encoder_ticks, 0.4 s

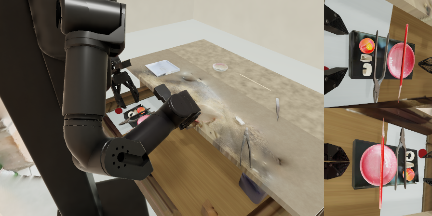R joints 8 -44 30 -123 29 11 79, 190 -101 -64, -23 45 -87, 90 44 -1, 0. L joints 66 23 -1 -140 -28 20 -39, 97 138 -71, 28 -50 -82, -87 -49 0, 68. Camera 34 -772 603, 18 77 -61, 97 -23 0
2139,1552,2385,653,2382,2177,2942,0,2802,2315,2042,457,1734,2272,1599,68

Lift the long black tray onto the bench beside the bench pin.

2131,1571,2410,694,2399,2158,2920,0,2759,2311,2013,501,1728,2271,1608,69
